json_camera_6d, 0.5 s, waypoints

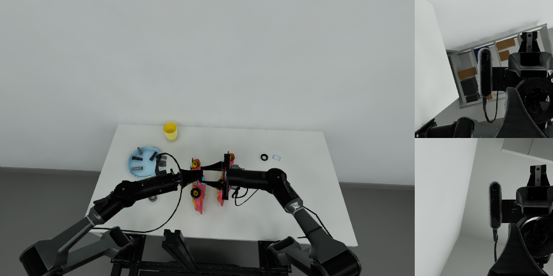R -10 121 707, -99 -3 13, -8 94 -34, 37. L -32 119 704, 95 -20 25, 17 -32 -93, 37. Camera 1023, -1 -57 -82
{"right": {"position": [-0.010, 0.121, 0.707], "rotation": [0.113, 0.344, 0.932, -0.076, 0.938, -0.337], "gripper": 0.037}, "left": {"position": [-0.032, 0.119, 0.704], "rotation": [-0.266, -0.927, 0.266, 0.174, -0.318, -0.932], "gripper": 0.037}}

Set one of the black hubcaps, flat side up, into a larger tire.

{"right": {"position": [-0.010, 0.122, 0.708], "rotation": [0.111, 0.351, 0.930, -0.068, 0.936, -0.346], "gripper": 0.055}, "left": {"position": [-0.032, 0.119, 0.705], "rotation": [-0.266, -0.926, 0.269, 0.174, -0.321, -0.931], "gripper": 0.026}}
